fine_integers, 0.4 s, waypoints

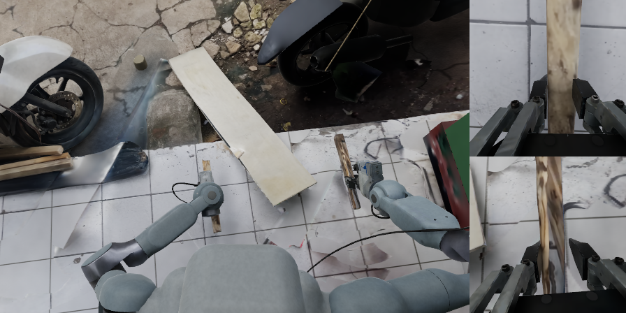R 451 -410 129, 44 9 -89, 19 -98 -1, 35. L 363 111 65, 17 3 -98, 20 -98 0, 26. Camera 59 6 1502, 32 1 -95, 2 -100 -1
45095,-40962,12938,-29925,-2781,-7092,3497,36271,11087,6477,-30968,-3181,-2707,2550

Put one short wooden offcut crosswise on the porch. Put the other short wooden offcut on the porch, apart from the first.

45667,-42037,7536,-30075,-2695,-7121,0,37911,9177,4756,-31001,-2692,-2710,22
